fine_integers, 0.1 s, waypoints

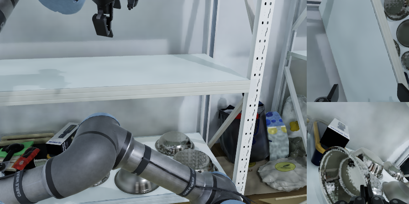R 423 347 123, 80 -57 -19, -39 -73 57, 6. L 267 33 695, 75 -15 -64, -58 29 -76, 88. Camera -465 38 753, 92 -14 -37, -15 -99 0
42271,34672,12330,19810,-71,13256,648,26727,3340,69524,-13613,19837,-8047,8750

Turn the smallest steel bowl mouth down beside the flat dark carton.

43397,34096,12330,17342,4413,11816,0,26663,3321,69524,-13641,19823,-8087,8760
